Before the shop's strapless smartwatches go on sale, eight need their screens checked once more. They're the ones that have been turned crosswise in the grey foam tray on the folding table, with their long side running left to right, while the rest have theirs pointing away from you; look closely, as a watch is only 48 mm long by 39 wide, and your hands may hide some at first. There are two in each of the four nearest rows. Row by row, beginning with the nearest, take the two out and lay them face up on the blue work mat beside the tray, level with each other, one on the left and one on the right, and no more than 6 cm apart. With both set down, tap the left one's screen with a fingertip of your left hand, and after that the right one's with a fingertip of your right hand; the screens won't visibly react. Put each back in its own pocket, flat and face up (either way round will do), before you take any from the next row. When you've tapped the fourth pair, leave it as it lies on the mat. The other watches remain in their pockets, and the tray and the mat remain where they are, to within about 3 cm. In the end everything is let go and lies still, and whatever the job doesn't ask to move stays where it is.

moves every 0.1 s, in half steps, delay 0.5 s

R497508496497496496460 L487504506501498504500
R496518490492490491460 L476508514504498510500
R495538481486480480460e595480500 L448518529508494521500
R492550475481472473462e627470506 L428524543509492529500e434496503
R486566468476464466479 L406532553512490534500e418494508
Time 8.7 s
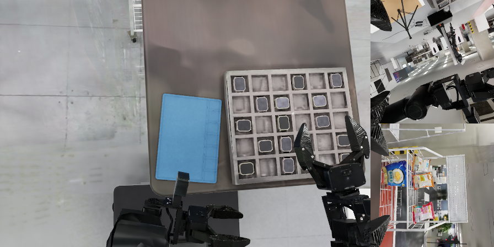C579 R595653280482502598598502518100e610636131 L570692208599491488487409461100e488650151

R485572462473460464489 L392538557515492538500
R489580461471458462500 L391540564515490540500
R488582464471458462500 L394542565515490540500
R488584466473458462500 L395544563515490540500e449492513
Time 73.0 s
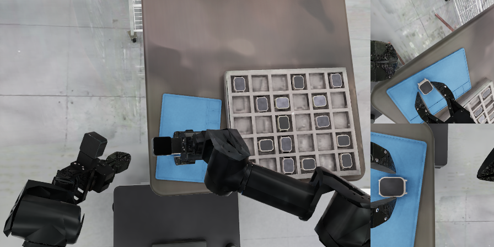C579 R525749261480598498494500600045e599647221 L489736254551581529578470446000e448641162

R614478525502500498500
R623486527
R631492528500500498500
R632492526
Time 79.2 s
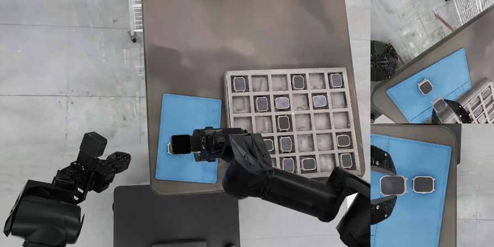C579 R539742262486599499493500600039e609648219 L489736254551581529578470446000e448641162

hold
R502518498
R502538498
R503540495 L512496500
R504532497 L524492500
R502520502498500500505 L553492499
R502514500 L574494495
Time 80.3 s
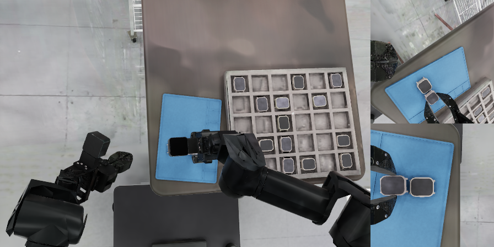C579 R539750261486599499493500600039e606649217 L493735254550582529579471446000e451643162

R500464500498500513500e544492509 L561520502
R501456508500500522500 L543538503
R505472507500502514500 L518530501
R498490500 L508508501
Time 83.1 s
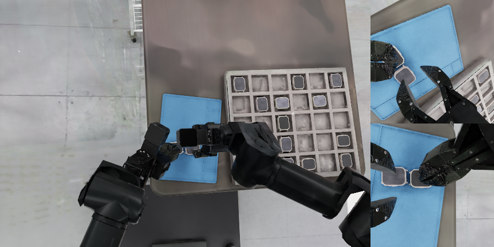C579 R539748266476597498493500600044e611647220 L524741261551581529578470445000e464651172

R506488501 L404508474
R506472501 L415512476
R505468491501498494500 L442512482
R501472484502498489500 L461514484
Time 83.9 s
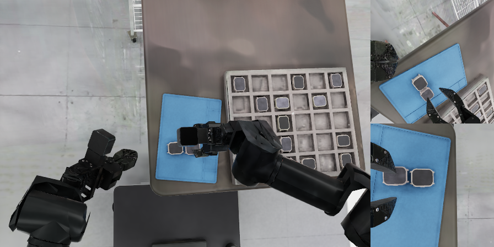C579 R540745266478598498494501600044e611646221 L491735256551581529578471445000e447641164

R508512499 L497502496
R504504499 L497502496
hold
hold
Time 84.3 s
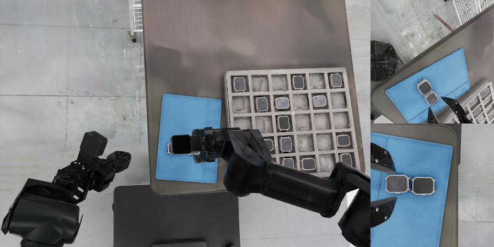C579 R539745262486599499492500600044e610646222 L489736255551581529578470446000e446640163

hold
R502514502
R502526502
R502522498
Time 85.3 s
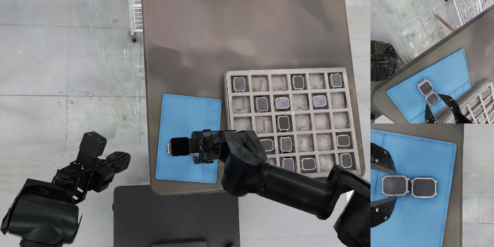C579 R540750262486599499492500600044e608647220 L488736254551581529578470446000e446640163

R514442508500500500490
R541452513
R564466515
R597484522
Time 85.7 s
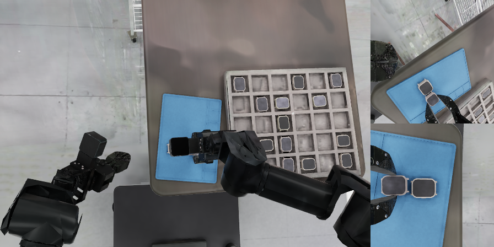C579 R540748261486599498493501600039e609647221 L488736254551581529578470446000e446640163

R610488527
R623492529
R620494526
R620496526
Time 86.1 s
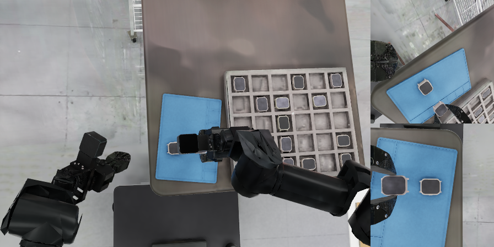C579 R549739263487599498493501600039e619644222 L488736254551581529578470446000e446640163

R622496525
R623498527
R626500527
R629500528
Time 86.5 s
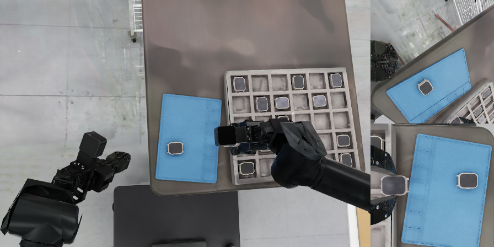C579 R573737268486599498492501600039e637638220 L488736254551581529578470446000e446640163

R629502528
R629502528
R629502530
R631502532
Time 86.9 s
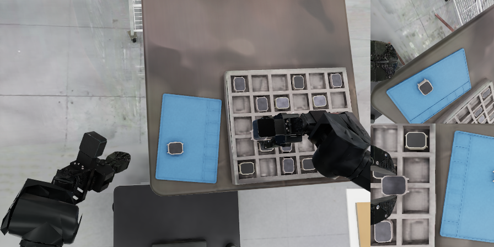C579 R598737273486599498492501600039e650630216 L488736254551581529578470446000e446640163

R631502530
R621502528
R606502524
R570504516
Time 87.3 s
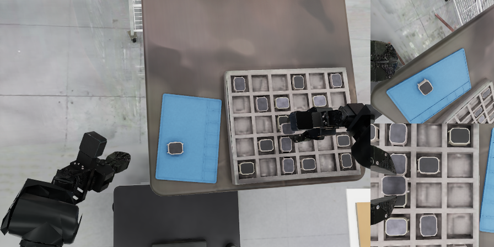C579 R623738278485599498491501600039e658624214 L488736254551581529578470446000e446640163

R546504510
R521504506
R509500503
R500500500
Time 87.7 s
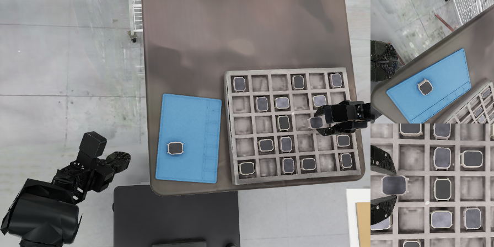C579 R646738284486599498492501600039e658622216 L488736254551581529578470446000e446640163

hold
hold
hold
R502512500
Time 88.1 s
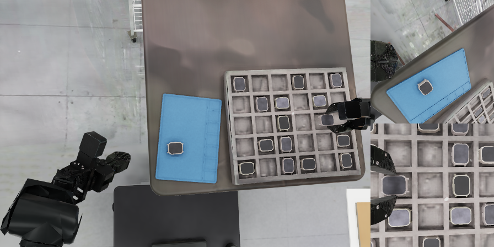C579 R652739285486599498493501600039e657622218 L488736254551581529578470446000e446640163

R502524500
R500530498
R502528500
R502520500500502500505
R504512501
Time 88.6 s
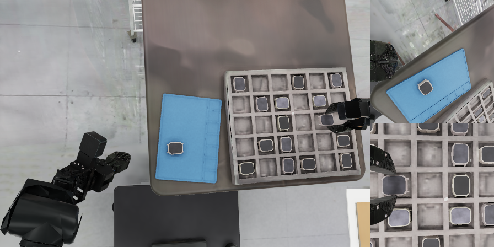C579 R652740285486599498493501600039e656623219 L488736254551581529578470446000e446640163

R502506502500500500514
hold
R500488500
R498474500500500500496
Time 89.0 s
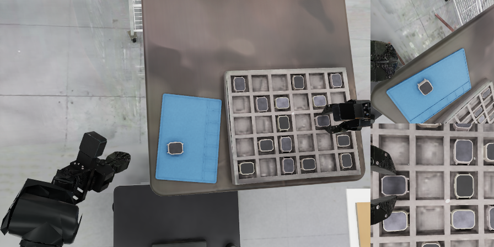C579 R652745285486599498493501600039e652625221 L488736254551581529578470446000e446640163

R483478497500500500494
R463490496500500502495
R427496486
R407496482
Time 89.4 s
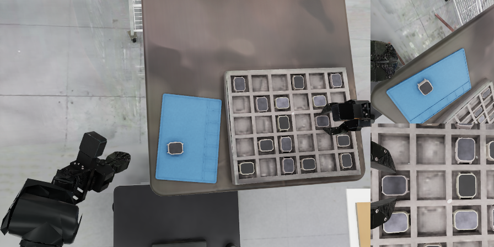C579 R652745285486599498493501600049e651626221 L488736254551581529578470446000e446640163

R374496475
R359496474501498506500
R355498472501498506500
R357500472
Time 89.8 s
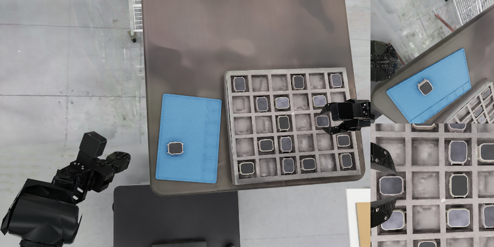C579 R647742284487599499494501600045e655624218 L488736254551581529578470446000e446640163

R355498470e461544495
R357498470499498504500e453548496
R355500470499500506500
R360498476
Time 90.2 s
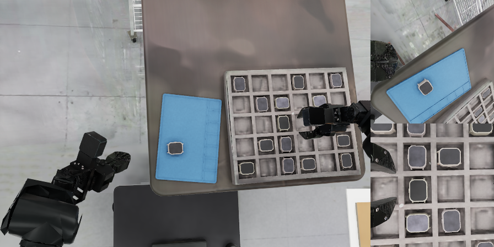C579 R621741280485599499495500600045e655627214 L488736254551581529578470446000e446640163

R361500469499500504500
R361500469
R365502473
R363502473499498504500
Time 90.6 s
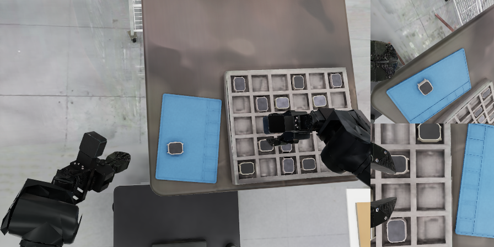C579 R593741275484599499494500600045e645635215 L488736254551581529578470446000e446640163

R368504474
R370504476
R382506476500500502500
R399506481
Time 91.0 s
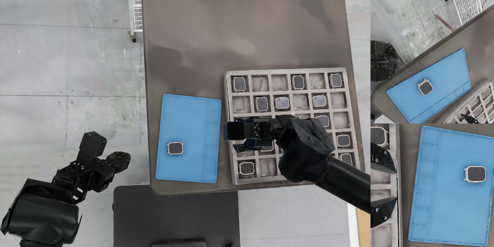C579 R564741269482598499495500600045e630643218 L488736254551581529578470446000e446640163

R437514487
R458518489
R485522496
R491520493
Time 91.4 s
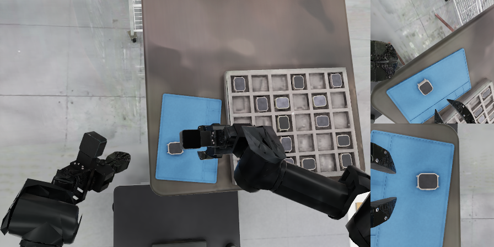C579 R536742264479598499494500600045e611647220 L488736254551581529578470446000e446640163

R499512496
R499504496
hold
hold
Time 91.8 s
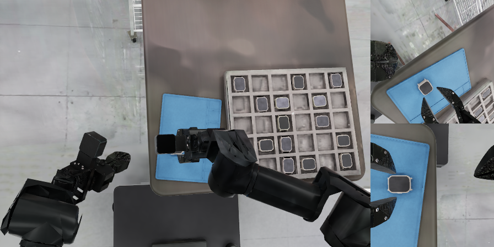C579 R526745262479598499494500600045e600648219 L488736254551581529578470446000e446640163

R498512498
R498524498
R502522498
R502514500
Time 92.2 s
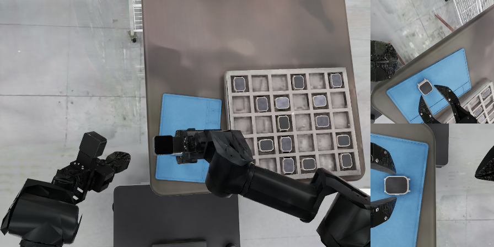C579 R526746262480598499494500600045e599648219 L488736254551581529578470446000e446640163

R500506500500502500484
R500502500500502500484
R500484498500500500488e511494514
R500468498500500500490e520492519
R506450509502498500490
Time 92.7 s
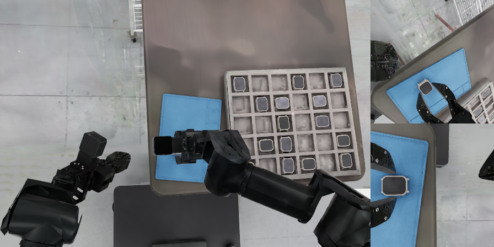C579 R526750262480598499494500600045e597648219 L488736254551581529578470446000e446640163

R512442508500498502490
R538452518
R559466524
R589482533
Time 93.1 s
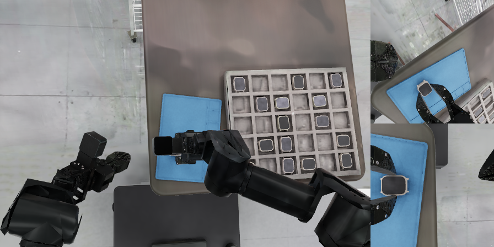C579 R526748261480598499495500600039e600647220 L488736254551581529578470446000e446640163

R602488539
R613492543
R611494542
R611496542
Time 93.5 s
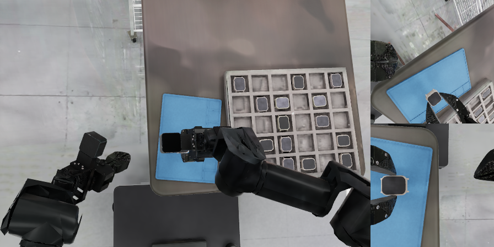C579 R534739263479598498494501600039e610645222 L488736254551581529578470446000e446640163

R613500541500498500490
R600502537
R593504535
R563504522
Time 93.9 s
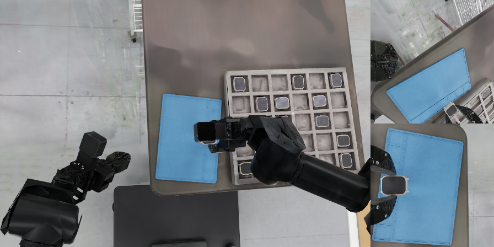C579 R556738271479598498494501600039e626641223 L488736254551581529578470446000e446640163

R544506517
R516502509
R509500507
R503498504
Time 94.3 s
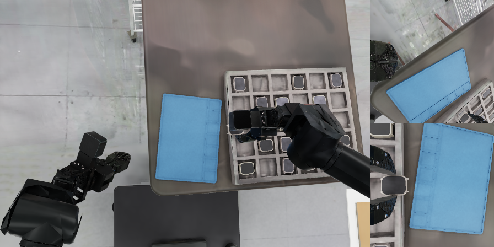C579 R576738278479598498492501600039e637637222 L488736254551581529578470446000e446640163

R503498504
R503498504
hold
hold
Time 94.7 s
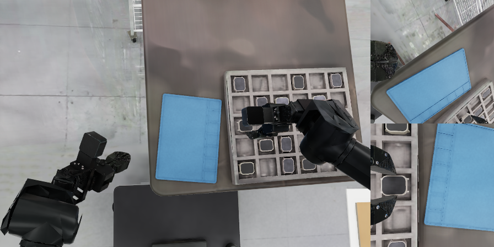C579 R581739279479598498493501600039e640635221 L488736254551581529578470446000e446640163

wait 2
R500512502 L500496490
R500524502 L501492480
R500530498 L497496458
R499532494 L494500440
R499526492498500498505 L495504446
R499518492 L498506464
R497510494500500500514 L500502486
R497506496 L499502494
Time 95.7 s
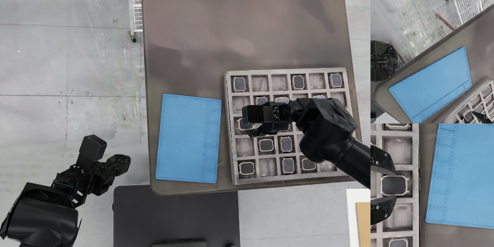C579 R582742281479598499493500600039e639636222 L489735251551581529578470445000e446639160

R497490496
R498476500502498500496
R509460507
R521452515500500500495
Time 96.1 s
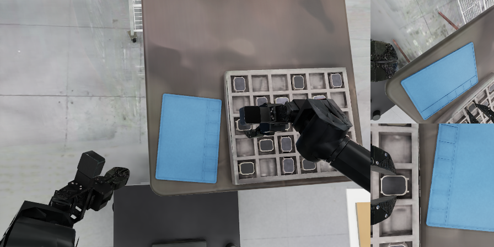C579 R582746281479598498494501600041e637637222 L488736242551581528578470446000e445636154

R549466534
R569484545502500498500
R597496554
R606500561499502496500
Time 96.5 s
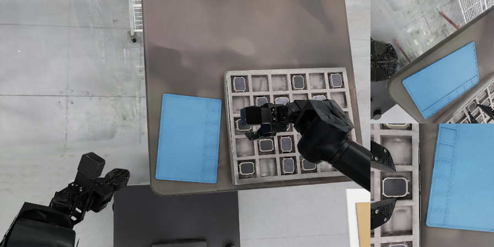C579 R583742280480598498493501600046e639635222 L488736242551581528578470446000e445636153

R604504559499502494500
R590506551
R558514532
R540524519
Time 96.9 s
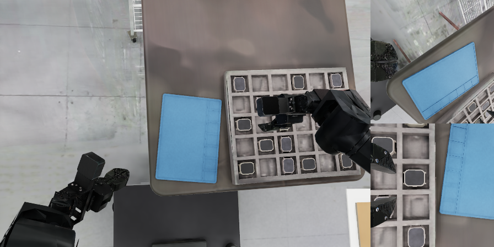C579 R595737288480598498492500600044e643631224 L488736242551581529578470446000e445636153

R519526507
R513522502
R506512499
R502504498
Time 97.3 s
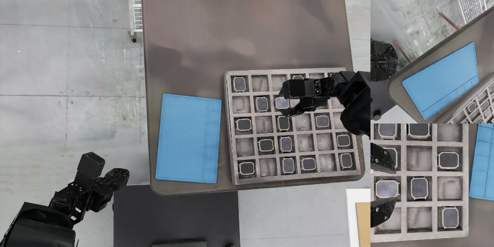C579 R613738299482598499493500600044e642628228 L488736242551581529578470446000e445636153

R498502498
hold
hold
hold
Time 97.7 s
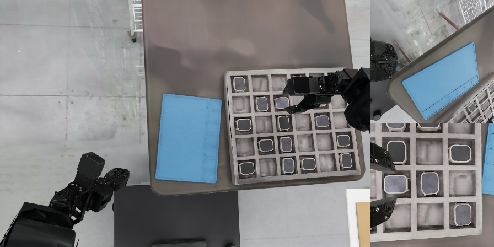C579 R616742301482598498494501600044e638629231 L488736242551581529578470446000e445636153

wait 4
R502512498
R501524496
R503522493
R505514495
R504508497500502498484
R502504500500502498484
R498486498500500500488
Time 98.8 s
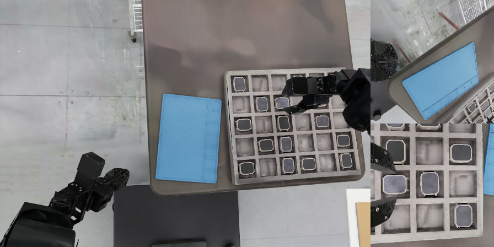C579 R615744300482598498493500600044e637629231 L488736242551581529578470446000e445636153

R498468498500500502490
R491464495500500502490
R483468493500500502490
R452480478
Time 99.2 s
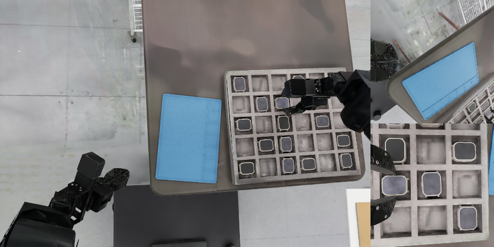C579 R616746300483599498494501600039e636630231 L488736242551581529578470446000e445636153

R435488465
R404494448
R388494440
R379496434
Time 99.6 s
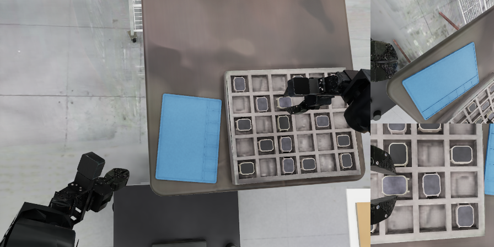C579 R615740299483599498494501600039e641629228 L488736242551581529578470446000e445636153

R374498431
R376498430
R379498432e455540484
R381500433e444542483
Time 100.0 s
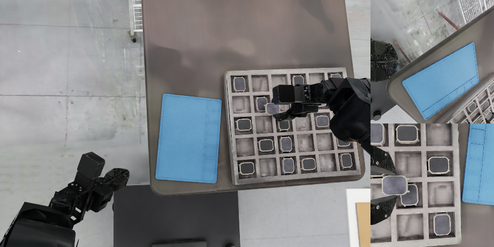C579 R599738291483599499496501600039e642631225 L488736242551581529578470446000e445636153

R380502430
R385502433
R382502431500498500490
R385504433
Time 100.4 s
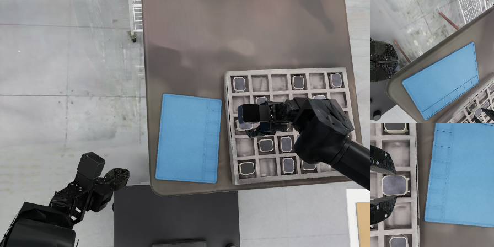C579 R575737278484599499495500600039e635637222 L488736242551581529578470446000e445636153

R384506431
R402508440
R416508448
R445520465
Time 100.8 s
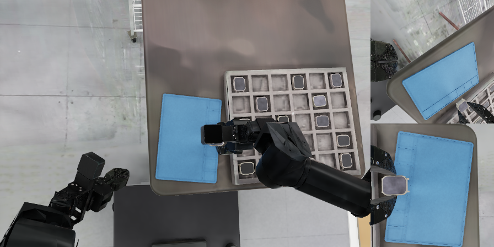C579 R550738265483599499495500600039e621645220 L488736242551581529578470446000e445636153

R465530474
R492524487
R499508494
hold
